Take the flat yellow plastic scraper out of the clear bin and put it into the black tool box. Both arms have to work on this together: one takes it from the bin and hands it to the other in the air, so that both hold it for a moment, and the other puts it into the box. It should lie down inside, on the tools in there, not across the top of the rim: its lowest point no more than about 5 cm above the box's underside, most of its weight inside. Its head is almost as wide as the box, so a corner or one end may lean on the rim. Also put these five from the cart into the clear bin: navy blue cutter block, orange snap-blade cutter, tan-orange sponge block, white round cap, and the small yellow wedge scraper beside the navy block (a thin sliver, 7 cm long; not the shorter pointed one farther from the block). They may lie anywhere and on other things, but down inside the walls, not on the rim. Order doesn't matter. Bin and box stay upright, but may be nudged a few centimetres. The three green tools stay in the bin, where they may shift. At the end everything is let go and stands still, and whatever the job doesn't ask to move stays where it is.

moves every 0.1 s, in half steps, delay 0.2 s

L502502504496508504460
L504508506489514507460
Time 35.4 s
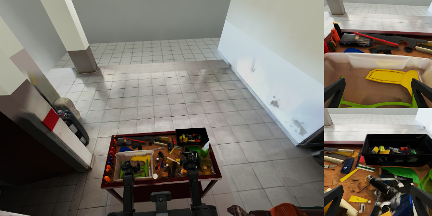C546 R549780380495534594600498506099e568794265 L432783372492537593599497510099e431794255

L497510516483526515460
L498512524479538521460
L494516526474540526460
L494520526472540526467
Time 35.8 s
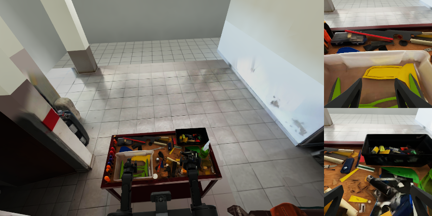C546 R549780380495534594600498506099e568794265 L434784374506546588599505491033e422791260

L498520526474540522486
L494522528474538522500
L492524526472540524500
L492524528470540524500
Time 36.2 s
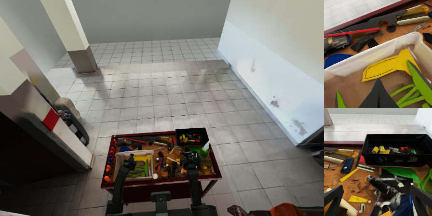C546 R549780380495534594600498506099e568794265 L436787378522563574590516460000e405783272

L488524527472538526500
L488524525472536524500
L490526523470538524500
L488526527470538524500
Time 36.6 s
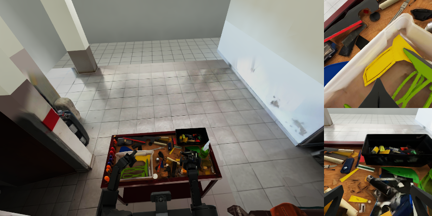C546 R549780380495534594600498506099e568794265 L437790382530579553569519431000e395772288

L486526527470536524500
L484528525472534524500e488420589
L486546523470536524500e502420590
L481560521470536526500
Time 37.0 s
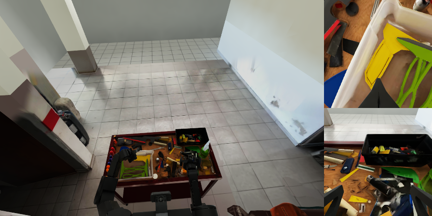C546 R549780380495534594600498506099e568794265 L439793387530591528542514410000e393759305

L485576519471526520500
L505586516475524518500
L514578507481514509500
L508560503490502503500e526482532
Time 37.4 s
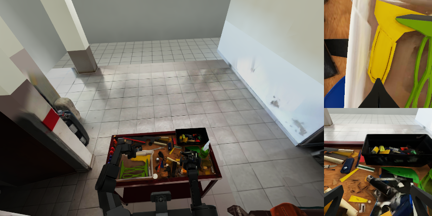C546 R549780380495534594600498506099e568794265 L435805391518598507516504401000e397748319

L494546498496500504500e507484516
L486538497497502508500
L490524499
L492520497498498506500
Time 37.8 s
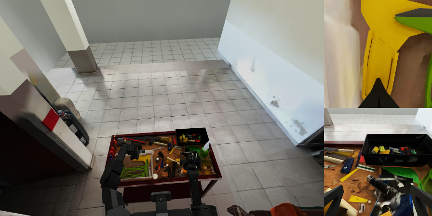C546 R549780380495534594600498506099e568794265 L438813391520598503513501401000e402746325

L492518495498498504500
L490518495496498506500
L490516495496498506500
L492518493496498506500
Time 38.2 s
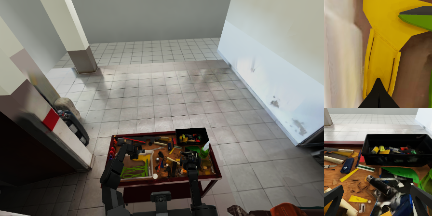C546 R549780380495534594600498506099e568794265 L438813392520598504513501401000e403745326

L494516494
L494516494
L494514494
L494514494
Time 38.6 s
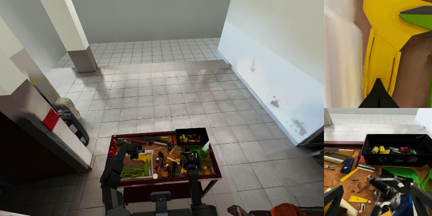C546 R549780380495534594600498506099e568794265 L437814392519598504513501401000e403745326

L495516488
L493518484
L494518470
L497520456
L494520445
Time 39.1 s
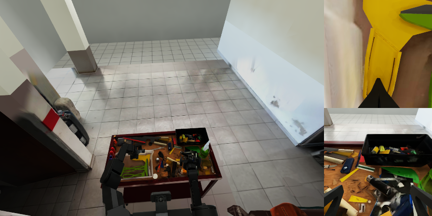C546 R549780380495534594600498506099e568794265 L437813392517598504515502401000e402746325

L492520445e465516460
L492520445e464512462
L488520443496504504500
L491520447
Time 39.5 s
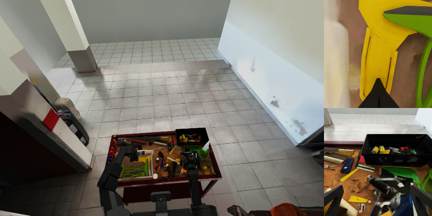C546 R549780380495534594600498506099e568794265 L437813386518598505516502401000e398749319

L493520451
L494512466
L494504476
L492484495498504502500
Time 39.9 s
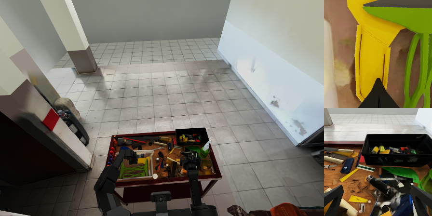C546 R549780380495534594600498506099e568794265 L437813380518598505515502401000e394750316

L491466509498508500500
L492468526500512500500
L489474541504512502500
L494494524500506502500
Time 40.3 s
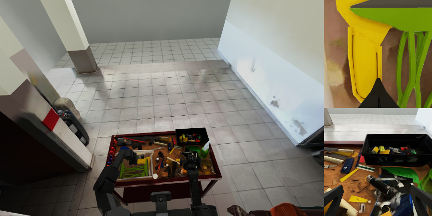C546 R549780380495534594600498506099e568794265 L436810380519598501509500400000e394748317

L514502507e509488515
L512502501e501490508
hold
L502496504502500500540
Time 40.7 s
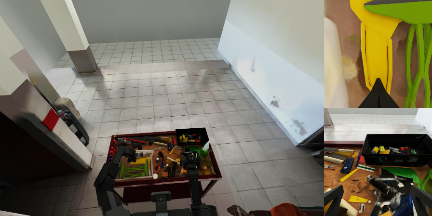C546 R549780380495534594600498506099e568794265 L435810383517599500505500400000e395745320

L502496502502500500540
L502496502500500500540
L504498500500500498530
L502498502500502500517
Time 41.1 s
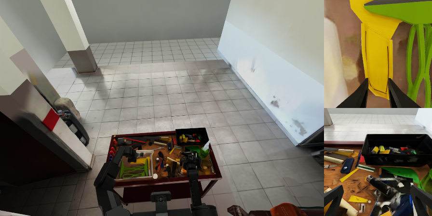C546 R549780380495534594600498506099e568794265 L435809383517599501506500400042e395744321

L500500500500502500507
hold
hold
hold
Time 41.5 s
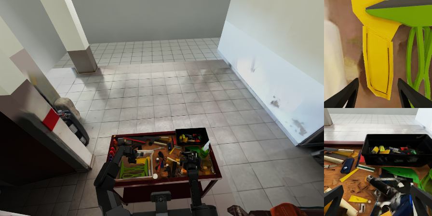C546 R549780380495534594600498506099e568794265 L435809383518598501505500400059e395744321

hold
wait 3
L500510498500496500500
L504520494500492500500
L507528492500492500500
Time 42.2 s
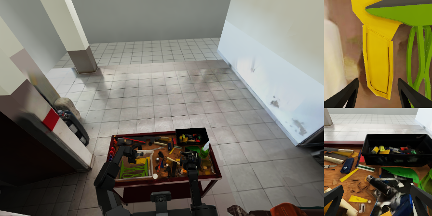C546 R549780380495534594600498506099e568794265 L435809384517598501506500400059e395744320

L509536487
L511530491
L514520497e506500504
L516514497e504498506
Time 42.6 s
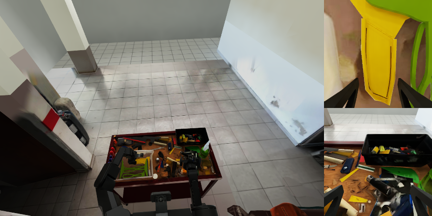C546 R549780380495534594600498506099e568794265 L434814383516599502509501400059e395746320

L507512492
L504506496
L504506496
L504506494
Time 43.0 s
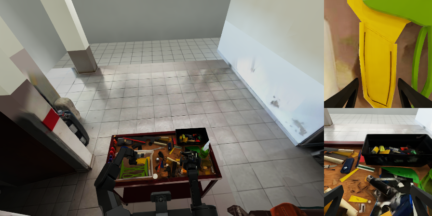C546 R549780380495534594600498506099e568794265 L435815383517598502509501400059e396745320

L504506494
L504504498
L504504498
L504504496
L504504498
L504502498500498500470
L504502498500498500470
L504502496498500498483
L506502496498502498488
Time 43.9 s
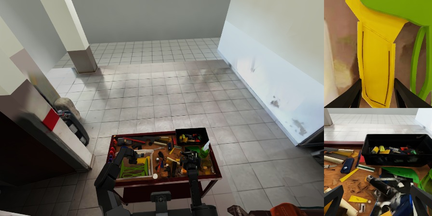C546 R549780380495534594600498506099e568794265 L435815383516599503510501400044e396745320

L504502498500500498488
L504502498500500498488
L502504496
L502504496
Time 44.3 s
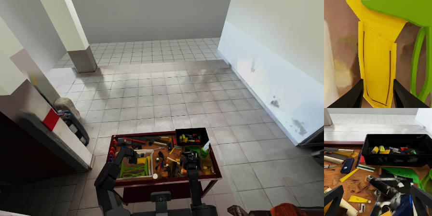C546 R549780380495534594600498506099e568794265 L435815384517599503510501401042e396745320

L502504496
L502502498
L502502498
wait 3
R496498502500496500500 L502498498
R494496504502492502500 L500492498
R483488509504478504466 L492484497
R481480513506468504466 L482474499
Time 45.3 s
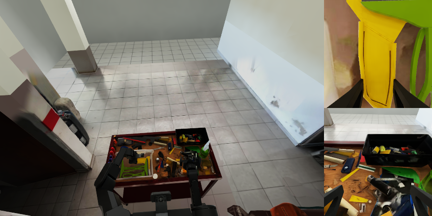C546 R547780380492534594600500509099e570793266 L436815383517598502511501401042e395745320

R487474519508464503480 L464462502
R483476521508462505500 L440454504
R484480523506464502500 L439430506504498496490e453446489
R480484523506462502500 L457402513505496488490e453436491
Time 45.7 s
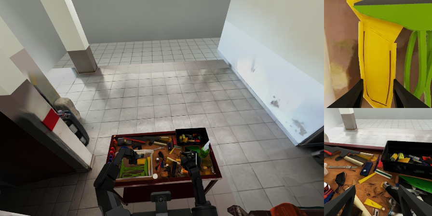C546 R541775381467529590594504533064e578791270 L435813381519598500508498400042e394744319

R478482523506460504500 L488382523512500475490
R479486521504460504500 L521384521511500457490
R478488523504462504500 L539404521511500449490
R476490522504462504500 L544422529511498451490
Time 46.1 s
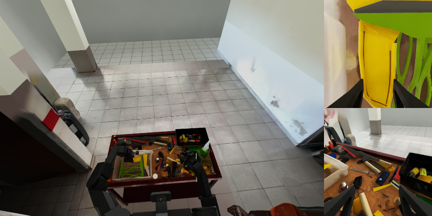C546 R534769384440521577579507560065e588786279 L433798380536593500509496400042e387737317

R468492524504462504500 L558444530509496451490e512510507
R464494526504464504500 L572466527505496448490e525526512
R452498525502466504500 L587476522503500448490
R446502525502466504500 L591472524504500444490
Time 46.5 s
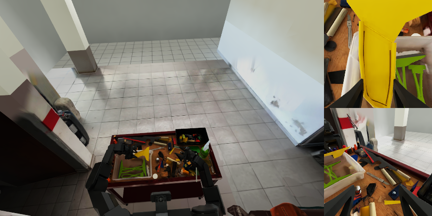C546 R525764387416512554554506584065e594778294 L446783384572570506509500400042e389740316

R440500522502464506500 L586468528506498444490
R438498524499464508500 L582464530504498442490
R428496523501464510500 L582462528504498442490e553526524
R426496523501464508500 L586458530504496440490e544506529
